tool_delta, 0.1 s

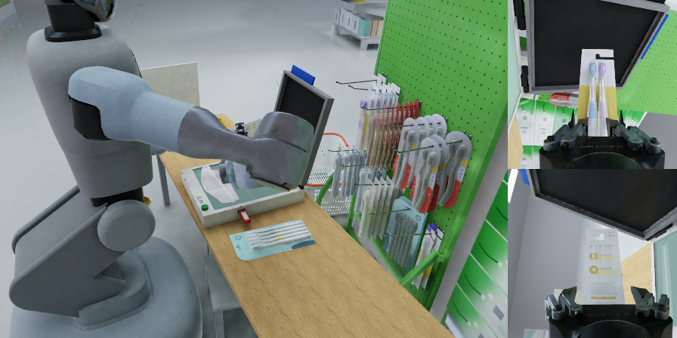R -33 574 1086, -3 19 98, 17 97 -19, 79. L -72 584 1098, 94 -21 -28, -17 -97 19, 26. Camera 1229, 0 54 84, 100 0 0

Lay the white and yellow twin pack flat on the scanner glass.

R500500516500500500501 L500500500500500500474
